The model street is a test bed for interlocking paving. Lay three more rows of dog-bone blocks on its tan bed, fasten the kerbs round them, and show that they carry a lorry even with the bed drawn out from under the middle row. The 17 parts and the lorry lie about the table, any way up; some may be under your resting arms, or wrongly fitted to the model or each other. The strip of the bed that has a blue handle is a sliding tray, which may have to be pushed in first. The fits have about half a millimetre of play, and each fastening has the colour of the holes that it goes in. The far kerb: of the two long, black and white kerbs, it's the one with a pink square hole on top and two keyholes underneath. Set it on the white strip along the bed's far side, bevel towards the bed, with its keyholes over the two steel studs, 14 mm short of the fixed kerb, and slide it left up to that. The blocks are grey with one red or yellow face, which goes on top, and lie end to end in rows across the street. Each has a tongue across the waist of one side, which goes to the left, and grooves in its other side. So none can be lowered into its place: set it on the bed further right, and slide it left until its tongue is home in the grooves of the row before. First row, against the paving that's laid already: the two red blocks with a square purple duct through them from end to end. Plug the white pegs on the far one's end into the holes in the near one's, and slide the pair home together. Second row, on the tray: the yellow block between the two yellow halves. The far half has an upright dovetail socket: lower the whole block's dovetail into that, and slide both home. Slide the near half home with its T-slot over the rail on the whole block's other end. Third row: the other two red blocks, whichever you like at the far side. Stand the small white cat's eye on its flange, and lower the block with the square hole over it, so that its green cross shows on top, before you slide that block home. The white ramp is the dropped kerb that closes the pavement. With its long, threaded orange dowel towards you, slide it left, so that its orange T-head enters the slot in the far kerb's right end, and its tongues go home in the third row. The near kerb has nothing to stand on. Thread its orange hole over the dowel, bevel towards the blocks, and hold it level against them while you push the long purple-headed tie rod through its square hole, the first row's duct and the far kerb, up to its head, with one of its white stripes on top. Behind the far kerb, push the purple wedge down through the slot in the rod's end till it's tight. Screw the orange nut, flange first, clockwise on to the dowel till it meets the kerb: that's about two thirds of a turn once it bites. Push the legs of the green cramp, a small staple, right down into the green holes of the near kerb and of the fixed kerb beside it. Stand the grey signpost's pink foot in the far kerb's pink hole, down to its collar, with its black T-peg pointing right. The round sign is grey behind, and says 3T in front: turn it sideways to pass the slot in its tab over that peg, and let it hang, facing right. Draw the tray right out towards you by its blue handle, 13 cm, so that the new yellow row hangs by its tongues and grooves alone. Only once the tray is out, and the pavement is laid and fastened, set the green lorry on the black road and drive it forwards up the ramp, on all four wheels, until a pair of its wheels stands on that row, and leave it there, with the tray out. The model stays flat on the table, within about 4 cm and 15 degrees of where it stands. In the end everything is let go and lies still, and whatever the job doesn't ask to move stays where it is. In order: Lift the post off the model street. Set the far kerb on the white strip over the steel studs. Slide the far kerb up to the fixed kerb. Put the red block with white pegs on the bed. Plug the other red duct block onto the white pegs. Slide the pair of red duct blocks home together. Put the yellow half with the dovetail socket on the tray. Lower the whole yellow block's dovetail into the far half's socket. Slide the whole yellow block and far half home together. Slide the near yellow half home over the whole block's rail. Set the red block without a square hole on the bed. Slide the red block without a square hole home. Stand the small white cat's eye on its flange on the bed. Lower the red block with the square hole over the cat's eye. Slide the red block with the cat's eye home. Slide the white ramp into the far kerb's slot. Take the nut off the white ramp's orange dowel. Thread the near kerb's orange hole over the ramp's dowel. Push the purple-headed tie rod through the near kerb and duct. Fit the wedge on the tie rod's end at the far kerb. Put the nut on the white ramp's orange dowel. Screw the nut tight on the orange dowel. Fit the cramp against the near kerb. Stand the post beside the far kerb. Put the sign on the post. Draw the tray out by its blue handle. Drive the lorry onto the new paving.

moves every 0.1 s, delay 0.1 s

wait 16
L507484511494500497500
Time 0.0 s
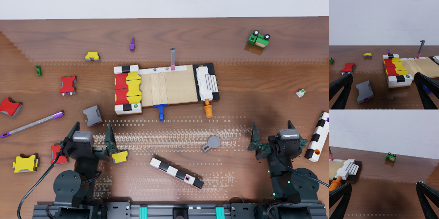C569 R573657299501511599599485500092 L449652298504509600600497496091

L514468521487499495500
L518458529488498494500
L515454532495495494500
L512464531497494494500
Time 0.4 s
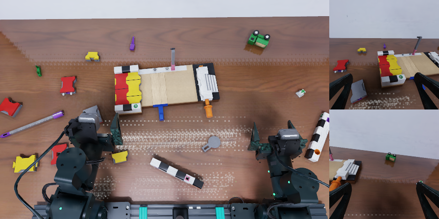C569 R573657299501511599599485500092 L455647305508526596600494494091

L514470532498494495500
L517472534499494496500
L518474532499495496500
L520480532499495497500
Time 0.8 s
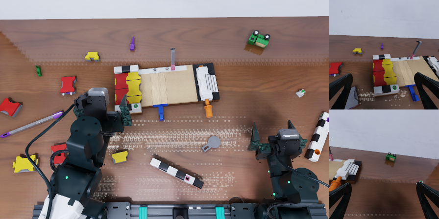C569 R573657299501511599599485500092 L461643316506535593600492497091

L522482533500495497500
L523486533500495498500
L524490532500495498460
L525491531501495498460
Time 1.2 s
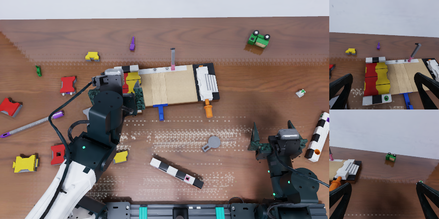C569 R573657299501511599599485500092 L469644326504542591600493499081

L525493530501495498472
L526496529501495499490
L528498529502495499496
L528499527502496499500
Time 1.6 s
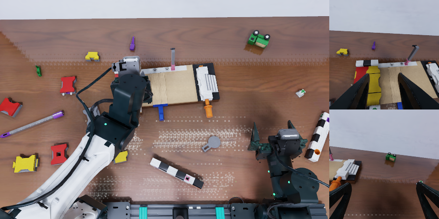C569 R573657299501511599599485500092 L478647335501546589600495501043

L528503525502496499500
L529505524502496499500
L529506523502496499500
L529508522502496500500
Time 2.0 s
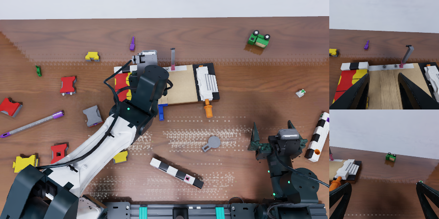C569 R573657299501511599599485500092 L488654342500549587600497502043

L528509521502496500500
L527508519502496500500
L519502514503496499500
L516500511504496498500
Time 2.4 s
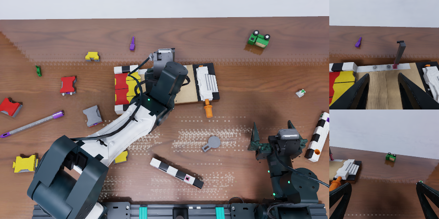C569 R573657299501511599599485500092 L497662347497552586600500503043

L515498510504496498500
L516500510504497499500
L515500509503497499500
L512498508503497499500
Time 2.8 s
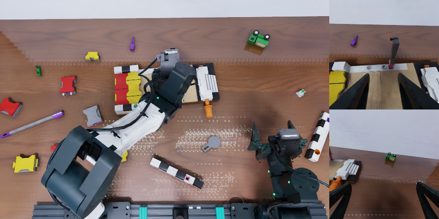C569 R573657299501511599599485500092 L501665349496552585600500505043

L511496508504498499500
L510496507503498499500
L510496507503498499500
L510496507503498499500
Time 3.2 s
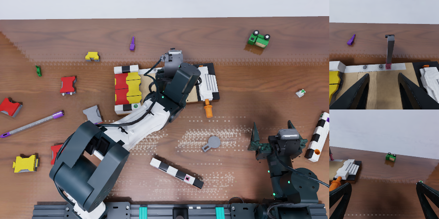C569 R573657299501511599599485500092 L503667350495552585600501505043

L509496506503498499500
L508495506503498499500
L506493505503498498500
L506491505504498498500
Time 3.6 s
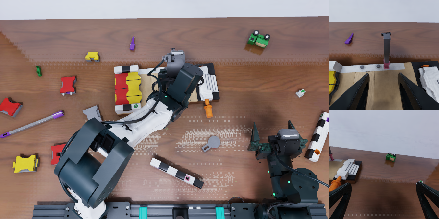C569 R573657299501511599599485500092 L504669351495552585600501505043

L505491505504498498500
L505491505503498498500
L505491504503498499500
L505491504503498499500
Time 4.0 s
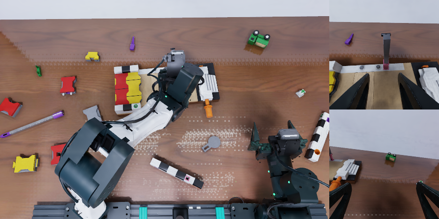C569 R573657299501511599599485500092 L505669351495552585600501506043

L505492504503498499500
L505493504503498499500
L505493504503499499500
L504492504503499499500
L504492504503499499500
L505492504503499499500
L505492504503499499500
L504492504503499499500
L505492504503499499500
L504492504503499499500
L503498513502498499500
L502503521502497499500
L502503520502497499500
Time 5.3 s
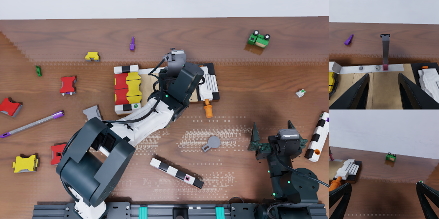C569 R573657299501511599599485500092 L505669352495552585600501506043

L499503520502497499500
L498499522503497499500
L499497522503498498500
L499499520502498498500
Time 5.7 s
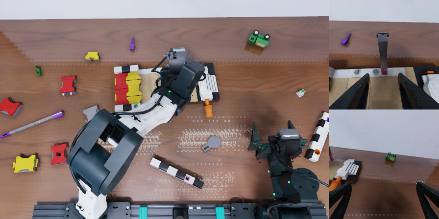C569 R573657299501511599599485500092 L506673356493552585600501508043

L500498518
L500498517
L500497514
L500497514
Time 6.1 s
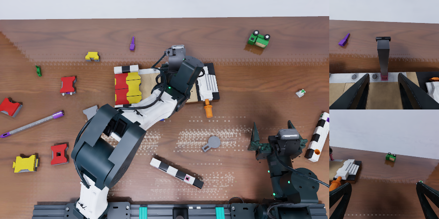C569 R573657299501511599599485500092 L505675359492553585600501509043

L500496515
L500496516503500500500
L499496514
L500495511
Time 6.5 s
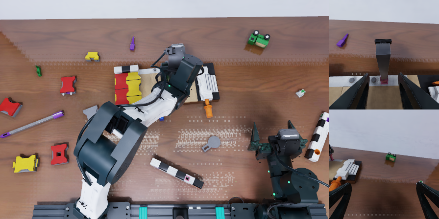C569 R573657299501511599599485500092 L505676361492553585600501509043

L500494509
L501493509
L500493509
L500493509
L500493509
L500493509
L500493509
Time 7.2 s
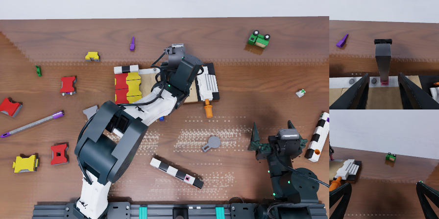C569 R573657299501511599599485500092 L505676362492552585600501508043

L500494507
L500497504
hold
hold
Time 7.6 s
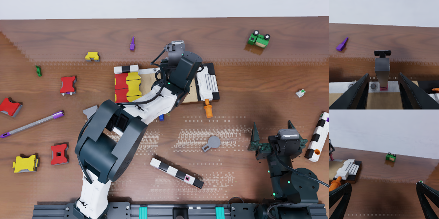C569 R573657299501511599599485500092 L505675364492551586600500509043

hold
L500499500500500500460
L500499500500500500460
L500499500500500500483
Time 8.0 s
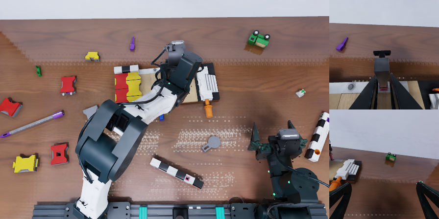C569 R573657299501511599599485500092 L505675364492551586600500508013

L500499500500500500492
L500499500500500500492
L499499500500500500492
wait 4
L500495500
L500490500
L500485500
L500481500
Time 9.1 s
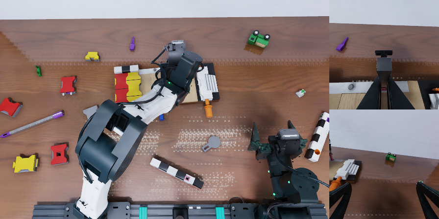C569 R573657299501511599599485500092 L505675364492552585600501508009

L500478500
L499474499
L499468499503499498492
L499461498503499498492
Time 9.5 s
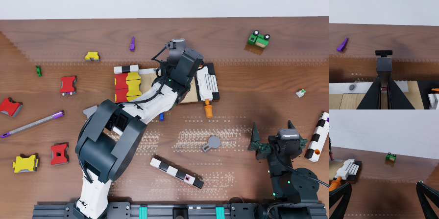C569 R573657299501511599599485500092 L505674364492553584600502508009

L499454498504499498492
L499450498504499498492
L499457499505499497492
L500467499505499497492
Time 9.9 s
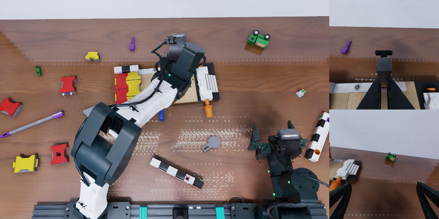C569 R573657299501511599599485500092 L505667364492554584600503508009

L499476498504499498492
L498479498503499498492
L499479498504499498492
L499479499504499498492
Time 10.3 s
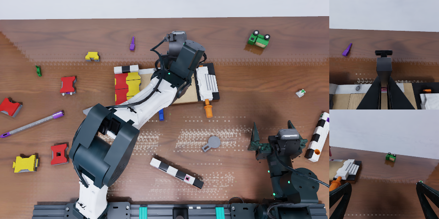C569 R573657299501511599599485500092 L506665364492553584600502508009

L499479499504499498492
L499479499504499498492
L499479499504499498492
L499479499504499498492
L499480499503499498492
L499486499
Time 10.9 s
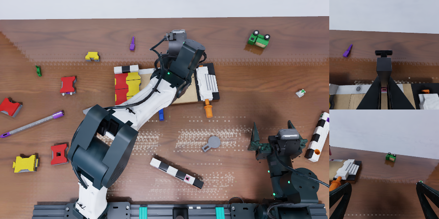C569 R573657299501511599599485500092 L505662364493552585600501508009

L499493499
hold
hold
hold
hold
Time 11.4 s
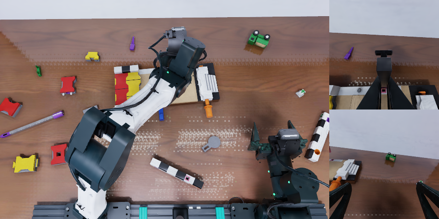C569 R573657299501511599599485500092 L505660364493551586600500508009

hold
hold
hold
L492495496497502506492
L483492492494504512492
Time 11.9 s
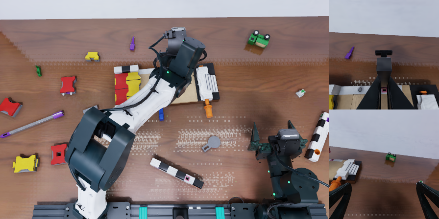C569 R573657299501511599599485500092 L505660364492552585600501509009

L477493491492507516492
L475497491491509519492
L475506489489510520492
L476515486486512521492
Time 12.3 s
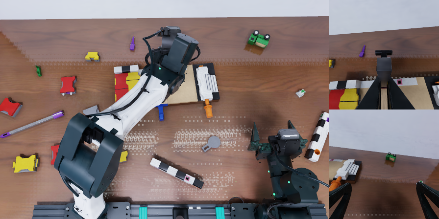C569 R573657299501511599599485500092 L497657361486557581598517505009

L476521484485513521492
L475524481484513521492
L474526479482514521492
L474526477482514521492
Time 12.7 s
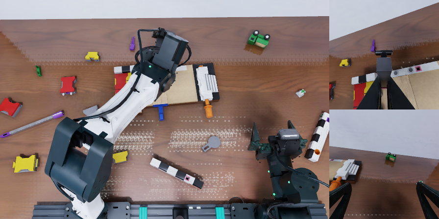C569 R573657299501511599599485500092 L488659356481564574593536492009

L474525477482515519492
L475525475481515519492
L475524474481515518492
L476524473480516517492
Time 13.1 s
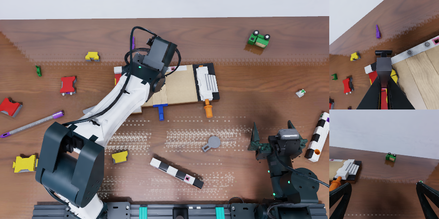C569 R573657299501511599599485500092 L479663350475572565582551475009

L476524472480516516492
L476523471479516516492
L476523470479516515492
L477522469479517514492
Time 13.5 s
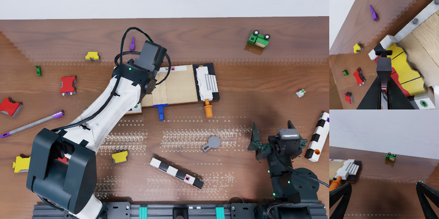C569 R573657299501511599599485500092 L470666342470578555569558456009

L477521468478517513492
L478521466477517512492
L479521466477517511492
L479521465477518510492
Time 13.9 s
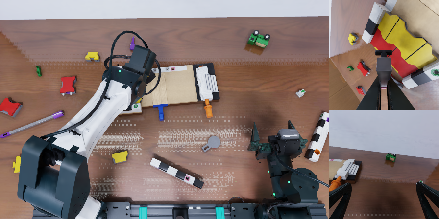C569 R573657299501511599599485500092 L462668333465583543553555436009

L480520464477518509492
L481519463476518508492
L482518462475518507492
L483518461475518506492
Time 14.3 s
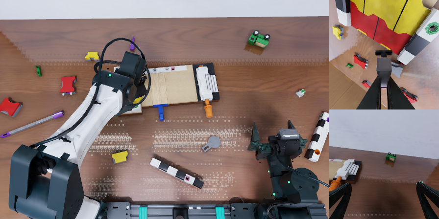C569 R573657299501511599599485500092 L455670323462587531537545419009

L484518460475518504492
L484518459475518503492
L485520459474518502492
L486522458474518502492
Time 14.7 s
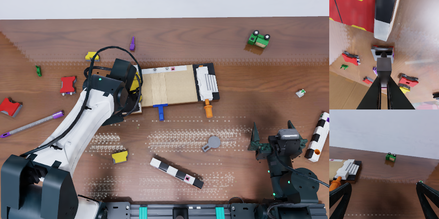C569 R573657299501511599599485500092 L448672312460590518522528407009

L489532462475517501492
L491540465477515500492
L494536473482511499492
L498537481487508498492
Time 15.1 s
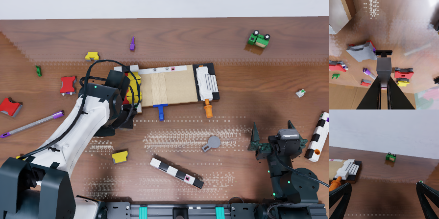C569 R573657299501511599599485500092 L443678302458591505507509401009

L501538487491505498492
L502539485490503498492
L502537484490502499492
L502534485490502499492
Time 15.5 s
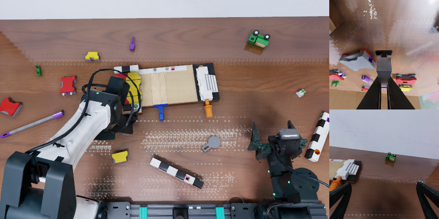C569 R573657299501511599599485500092 L443684302459591506503508400009

L502531485491502499492
L502529485491502499492
L502526485491502499492
L502525485491502499492
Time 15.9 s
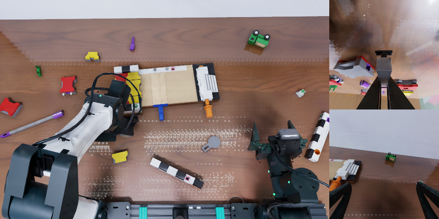C569 R573657299501511599599485500092 L443689302459591506503508400009

L502526485491502499492
L502527485491502499492
L502525484491501499492
L502522484491501499492
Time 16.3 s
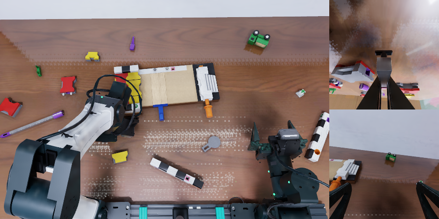C569 R573657299501511599599485500092 L443691302459591506503507400009

L502519484491501499492
L502519485492501499492
L502518485492501498492
L502518485492501499492
L502518485492501499492
L502518485492501499492
L502518485492501499492
L502518485492501499492
L502518485492501499492
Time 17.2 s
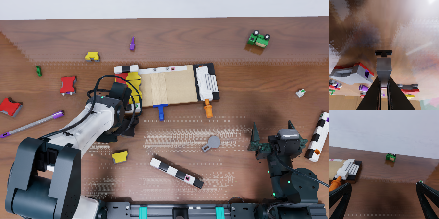C569 R573657299501511599599485500092 L443692301459591505503506400009

L502514487493501499492
L502508493496501498492
L502504497
L501503498
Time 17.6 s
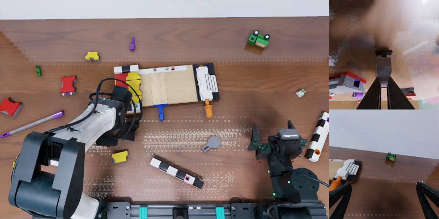C569 R573657299501511599599485500092 L443696298459591500503501400009

L501502498
L501502498
L501502498
L501502498
L500502498
L500501499
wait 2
L501501499499501500514
L501501499499501500514
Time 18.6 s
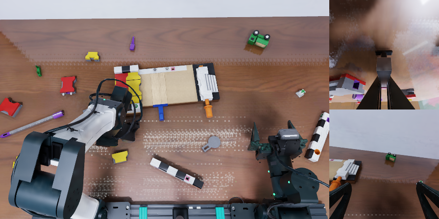C569 R573657299501511599599485500092 L443696298460592499502500400010

L500501499499501500511
hold
hold
hold
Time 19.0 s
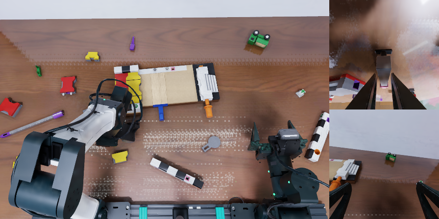C569 R573657299501511599599485500092 L443696298460592499502500400022

L506488499
L511476499
L524463503502501496532
L536455512507501490532
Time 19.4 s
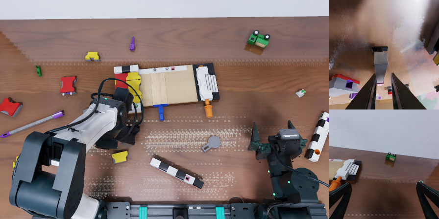C569 R573657299501511599599485500092 L444693295458591493500493400031

L546454510507503483515
L552458504505504478500
L555461496502506475500
L557461490501507473500
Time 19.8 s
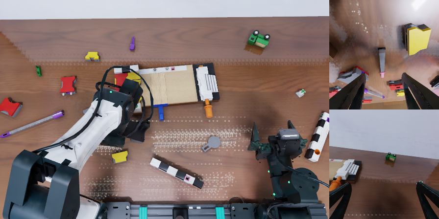C569 R573657299501511599599485500092 L456681295471596496494494400054

L555467487500508473500
L553472486500508474500
L542479489500507479500
L541485487499507480500
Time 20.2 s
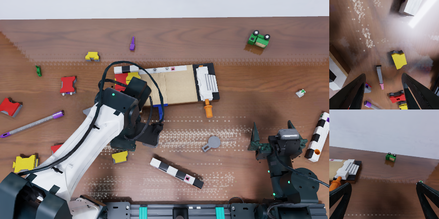C569 R573657299501511599599485500092 L471674290493600495485494401054

L544490485499509478500
L537491487499507481500
L535499482498508481500
L536507479496508481500
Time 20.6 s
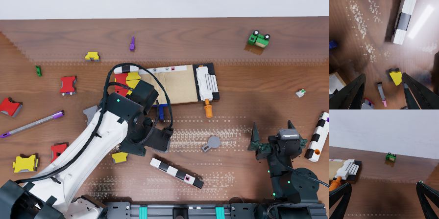C569 R573657299501511599599485500092 L481673286510599493477496403054

L532507479496508483500
L531508476495508483500
L529509476495508483500
L527508475495508484500
